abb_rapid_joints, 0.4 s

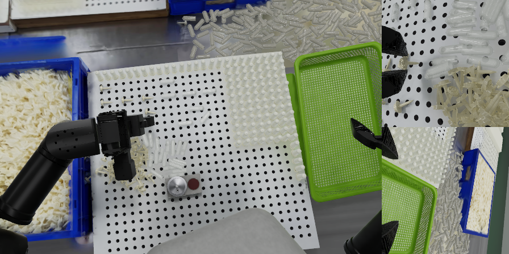R joints 4 -7 -47 -130 32 48 92, 375 -445 203, 76 30 -58, 36 -93 -1, 92. L joints -30 44 -42 -102 -67 -47 -60, 440 137 47, 32 -22 -92, 6 98 -21, 21. Camera 188 20 998, 22 -2 -97, -9 -100 0
T_ROB_R: MoveAbsJ [3.9,-6.8,-46.7,-129.7,31.6,47.9,92.1], vmax, fine, tool0;
T_ROB_R: g_MoveTo 92.4;
T_ROB_L: MoveAbsJ [-30.4,44.0,-41.7,-102.3,-66.6,-47.2,-60.1], vmax, fine, tool0;
T_ROB_L: g_MoveTo 20.6;

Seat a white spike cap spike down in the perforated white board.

T_ROB_L: MoveAbsJ [-30.9,44.1,-44.0,-105.9,-74.4,-49.4,-56.7], vmax, fine, tool0;
T_ROB_L: g_MoveTo 10.4;
